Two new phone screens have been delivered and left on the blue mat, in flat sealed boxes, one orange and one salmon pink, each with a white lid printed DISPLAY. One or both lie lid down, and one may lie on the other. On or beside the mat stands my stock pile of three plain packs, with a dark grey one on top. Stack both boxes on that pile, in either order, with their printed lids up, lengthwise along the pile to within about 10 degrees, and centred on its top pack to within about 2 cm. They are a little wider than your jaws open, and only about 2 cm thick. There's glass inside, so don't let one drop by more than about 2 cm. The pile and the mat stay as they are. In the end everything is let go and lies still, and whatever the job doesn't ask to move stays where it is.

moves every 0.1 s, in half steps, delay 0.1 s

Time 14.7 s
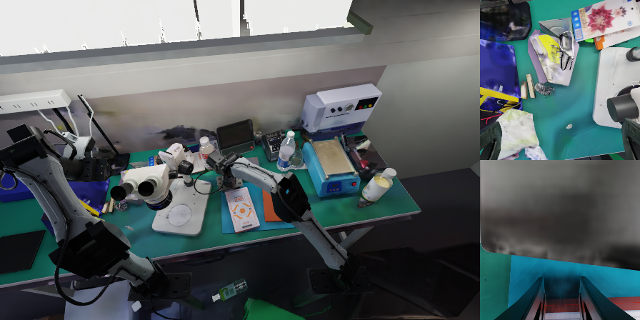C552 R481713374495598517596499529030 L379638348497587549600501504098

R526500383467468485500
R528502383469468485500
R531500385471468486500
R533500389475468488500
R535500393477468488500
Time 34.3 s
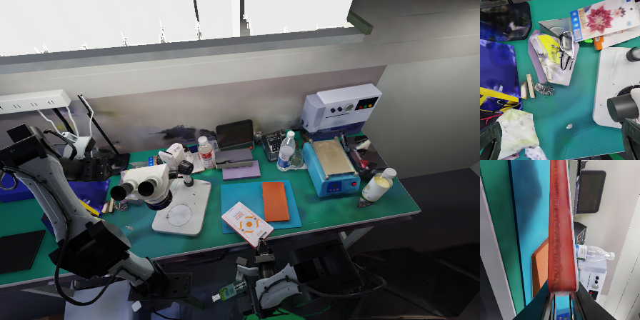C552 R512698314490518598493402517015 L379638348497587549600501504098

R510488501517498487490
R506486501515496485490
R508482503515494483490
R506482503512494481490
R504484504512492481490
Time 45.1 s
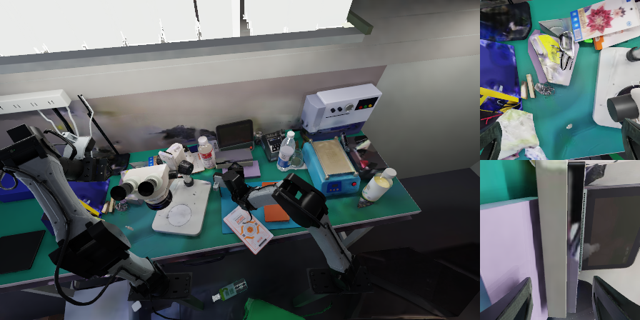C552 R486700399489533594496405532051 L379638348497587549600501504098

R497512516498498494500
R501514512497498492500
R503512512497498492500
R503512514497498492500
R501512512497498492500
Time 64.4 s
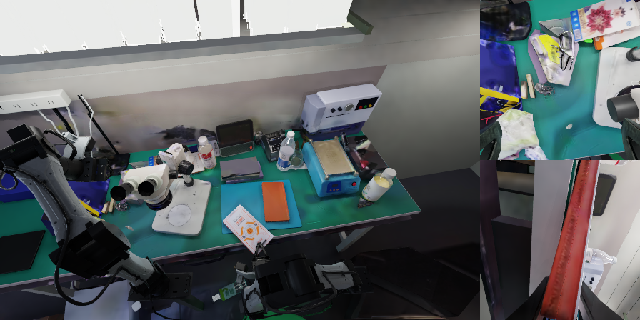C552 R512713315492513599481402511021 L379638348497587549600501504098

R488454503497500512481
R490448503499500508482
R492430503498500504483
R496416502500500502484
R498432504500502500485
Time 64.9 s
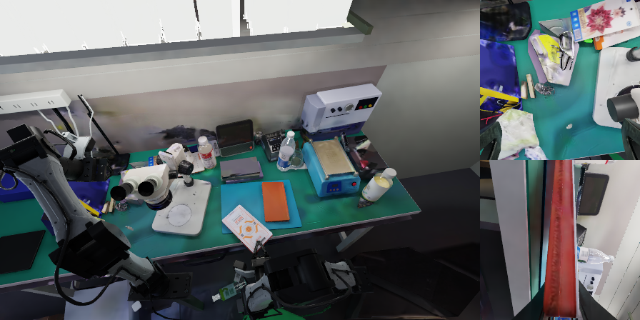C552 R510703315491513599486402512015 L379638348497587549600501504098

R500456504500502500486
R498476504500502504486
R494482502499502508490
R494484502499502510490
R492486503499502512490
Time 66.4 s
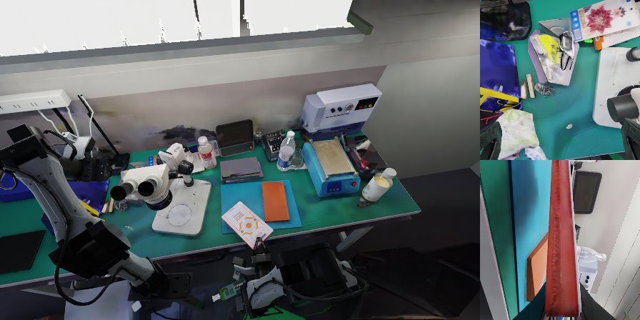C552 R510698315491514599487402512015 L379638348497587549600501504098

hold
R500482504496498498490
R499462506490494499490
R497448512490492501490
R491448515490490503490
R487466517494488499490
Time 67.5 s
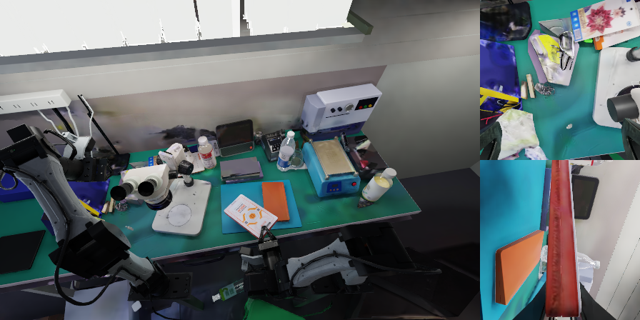C552 R515687323483520597480403516015 L379638348497587549600501504098

R461460539497476512490
R460454550499472514490
R461452563499468516490
R454444570502462520490
R447442565504460524490
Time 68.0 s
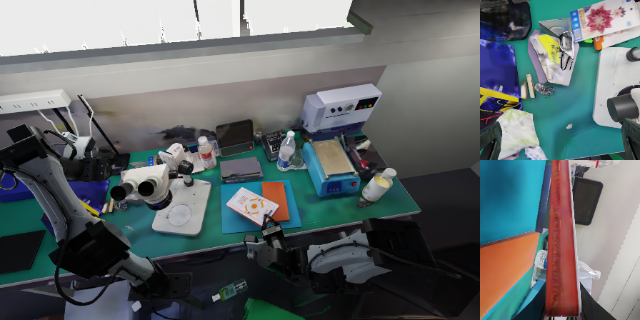C552 R517685335477524594475405518015 L379638348497587549600501504098

R447444565506456526490
R445446567506452526490
R447446561508454525490
R447446561510452525490
R443450561510450525490
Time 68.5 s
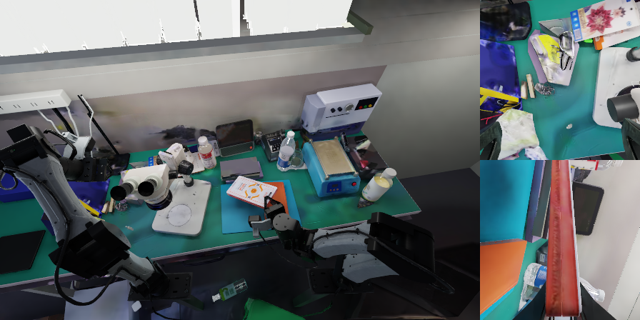C552 R518684351465526590475405518015 L379638348497587549600501504098

R445452561512452525490
R443446567514452527490
R438434571519450531490
R440432577520450528490
R444438579520448526490
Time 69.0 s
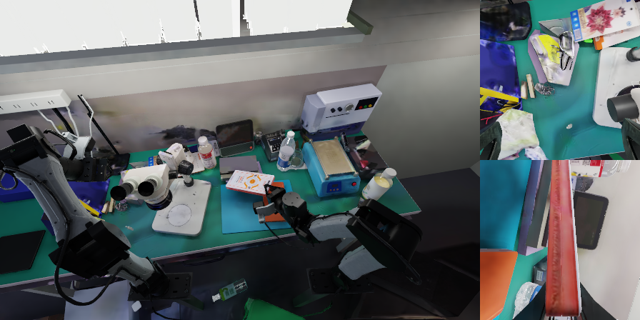C552 R518687367452529583476405519015 L379638348497587549600501504098

R448438579522448524490
R451438580524448524490
R452440550524456522490
R456444548524456520490
R458448548524454520490
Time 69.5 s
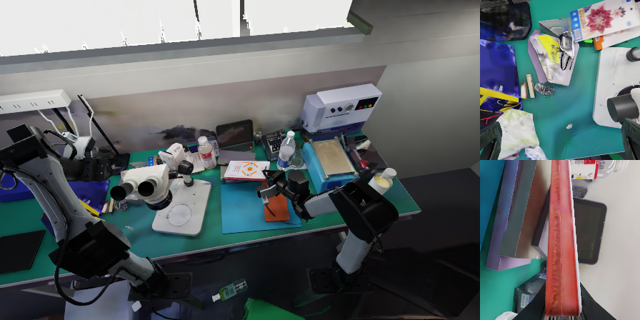C552 R518688382439526575478404516015 L379638348497587549600501504098

R459448560524452520490
R468450555524458518490
R467452537524456518490
R464458521521456516490
R465464515519460514490
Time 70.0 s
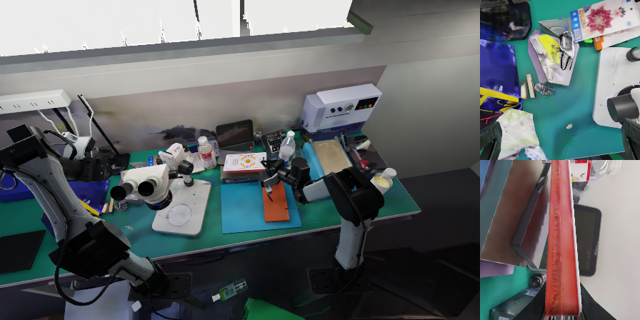C552 R516688396426520564483402511015 L379638348497587549600501504098

R471464510519464512490
R473464508519468512490
R475466508519470510490
R479472508517472511490
R479474508517472509490
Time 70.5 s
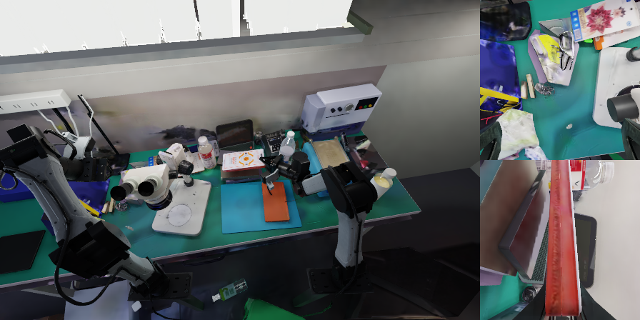C552 R515687399419517557485401507015 L379638348497587549600501504098

R481474508517474509490
R480474502515476509490
R482474496515480509490
R481476492513482507490
R483476491513484507490
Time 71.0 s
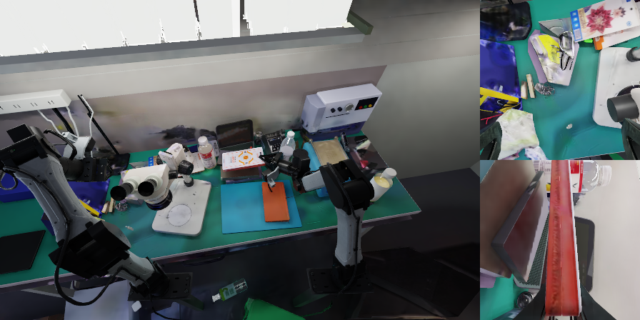C552 R515687401417515553485401506015 L379638348497587549600501504098

R483476493513484507490
R483476493515484507490
R486476495515486507490
R490476495512490505490
R494480497510494503490
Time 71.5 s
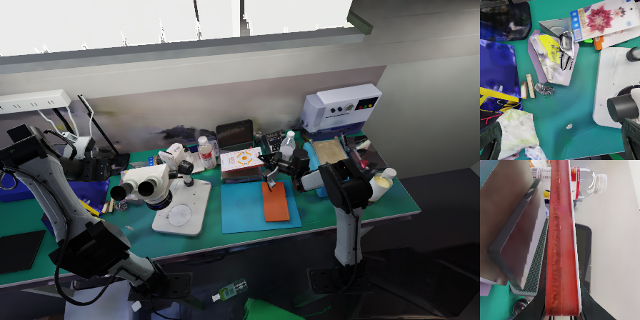C552 R513686400414512549487401502015 L379638348497587549600501504098

R498484498506496503490
R500490502
R500496502
R502502504
R502506502
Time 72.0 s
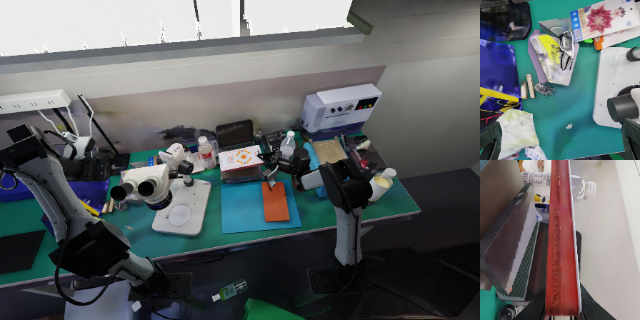C552 R512683400412509547489401498015 L379638348497587549600501504098

R502506502
R502506502
R502506502
R500506502
R500506502
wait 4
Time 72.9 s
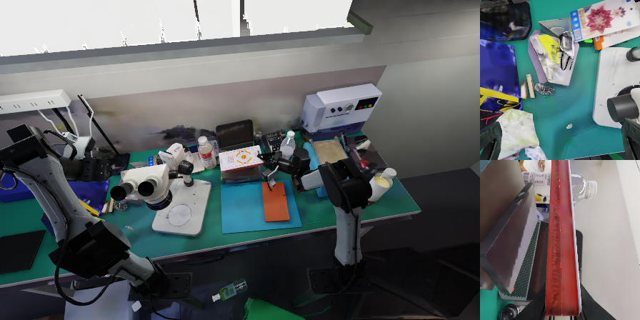C552 R512684400412509547489401499015 L379638348497587549600501504098

hold
hold
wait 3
R501486484
R501472468
R499464444500510498490
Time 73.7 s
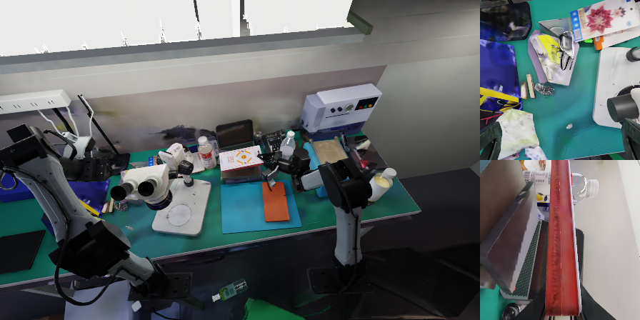C552 R513685400413510548488401500015 L379638348497587549600501504098

R498450424502518498490
R495442412506524498490
R490446408508528499490
R498462426506528499490
R502470432506530499490
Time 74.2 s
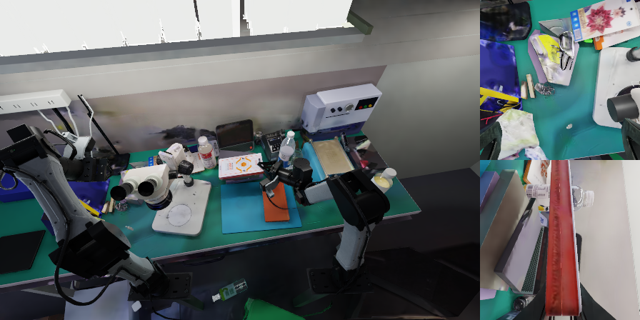C552 R511681383419515557485401505015 L379638348497587549600501504098

R506468431508532499490
R509464435510528501490
R506462429510528503490
R508466429508530503490
R510472433508528503490
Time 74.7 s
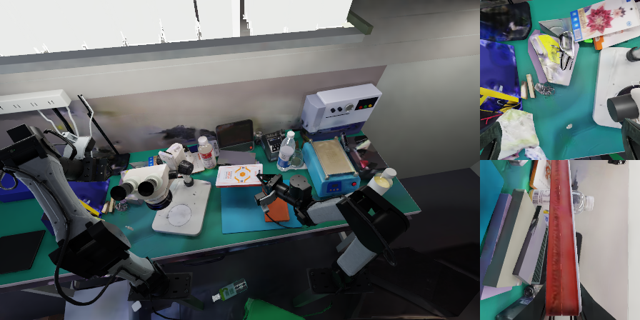C552 R510680368429518568482402507015 L379638348497587549600501504098

R512474431506530503490
R516480432506534501490
R519484436504532502490
R519488434504532502490
R525492434504536504490
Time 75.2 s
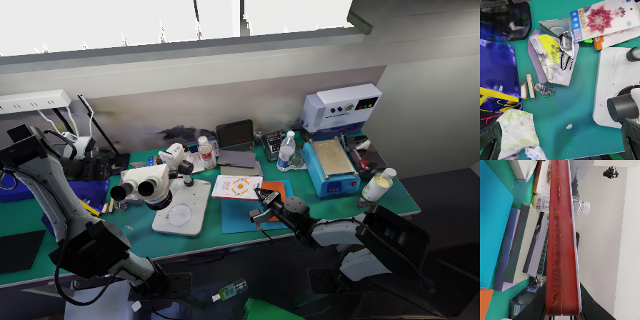C552 R508678353436518575481402507015 L379638348497587549600501504098

R525492444504534504490
R527496440504536504490
R531496439504540506490
R532496451504538506490
R532504447504538506490
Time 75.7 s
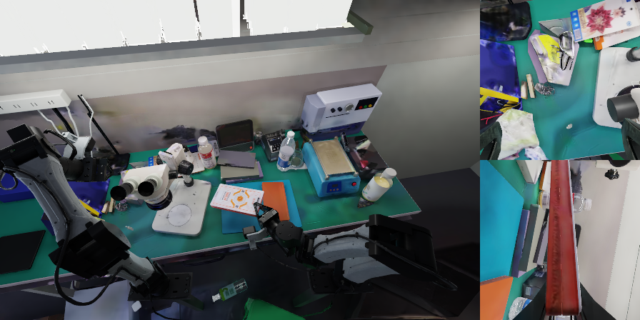C552 R506679336447518583480402508015 L379638348497587549600501504098

R536512449504544506490
R532514455502542504490
R526516454504542506490
R529516459505546508490
R529522465506544505490
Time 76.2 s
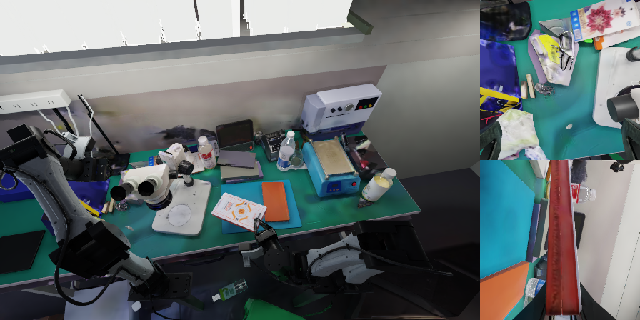C552 R507684325464517592482402511015 L379638348497587549600501504098

R532526471506536503490
R541524487508532501490
R541522491510528499490
R539518491512524497490
R535514491514520497490
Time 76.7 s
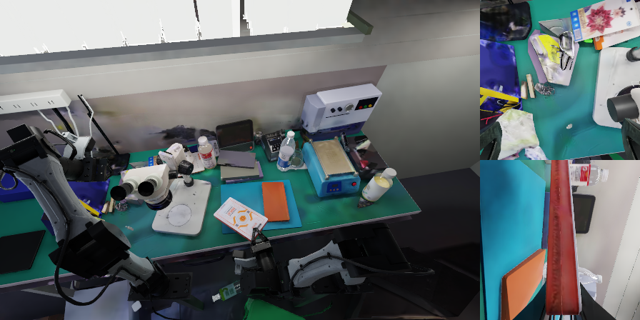C552 R506691320478520596487402517015 L379638348497587549600501504098

R538512493516518495490
R540510495517516493490
R538508495517514493490
R536506497519512492490
R532492499519506492490
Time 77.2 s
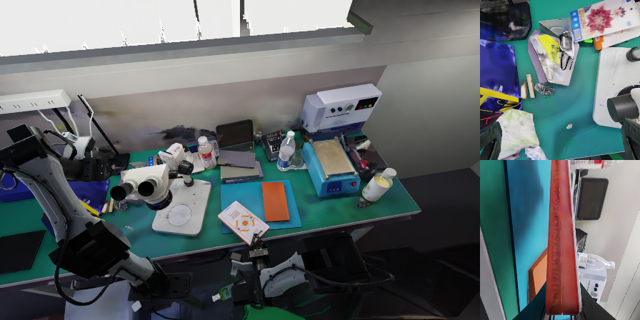C552 R508699318490520598491402519015 L379638348497587549600501504098

R526480502517500491490
R522468500515496491490
R514468499515494489490
R510470499515492487490
R508474499515492485490
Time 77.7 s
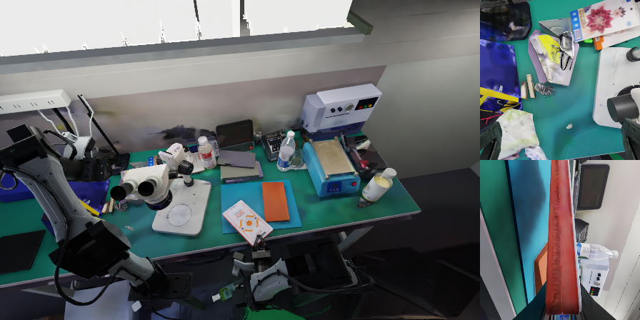C552 R510699318494518598495402517015 L379638348497587549600501504098

R508494499513492483490
R508514501511494485490
R506532501507496487490
R508540501505496490490
R506534501502498496490
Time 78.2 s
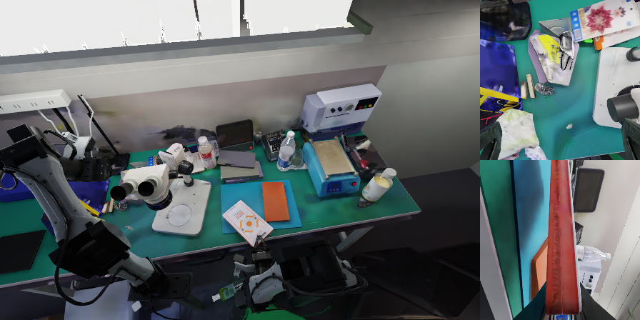C552 R511702318492514599488401513015 L379638348497587549600501504098

R504526502
R502516500502498496514
R502510502503498494500
R504506502503498492496
R506506501501500492487
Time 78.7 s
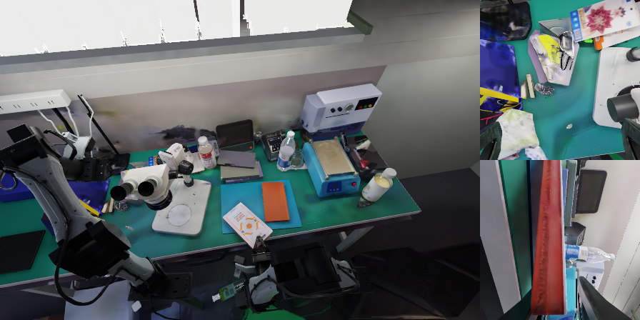C552 R510704318491512599490401511021 L379638348497587549600501504098

R506506501499500492493
R506508501499500492500
R506506501499500492500
R506504501
R506512501500500496507
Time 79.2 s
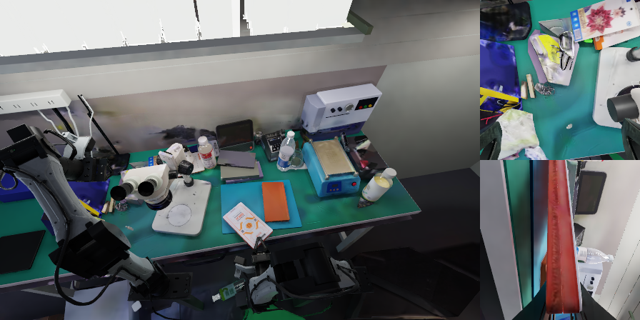C552 R511705318491512599488401511016 L379638348497587549600501504098

R506520501500502496507
R504528500500502498512
R502530500498502500508
R498526500498502504512
R496526498497500506508
